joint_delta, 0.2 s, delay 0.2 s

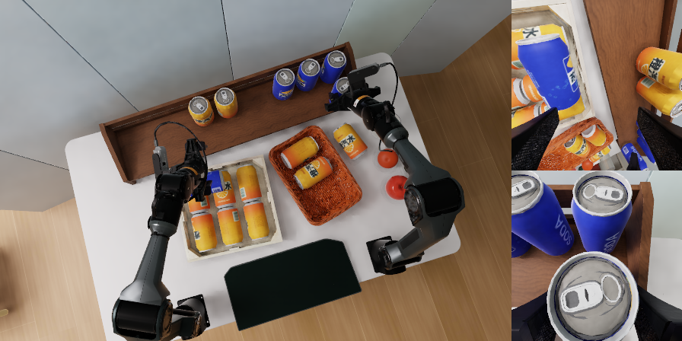R joints -1 110 -71 1 19 -5, 492 -322 135, 60 3 -80, 5 -100 0, 66. L joints -23 100 -75 -4 49 -101, 381 134 200, 29 -29 -91, 92 -17 35, 92. Camera 187 45 1152, 14 -4 -99, -28 -96 0

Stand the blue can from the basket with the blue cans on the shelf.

R495501502503469498459 L521487545524590423501
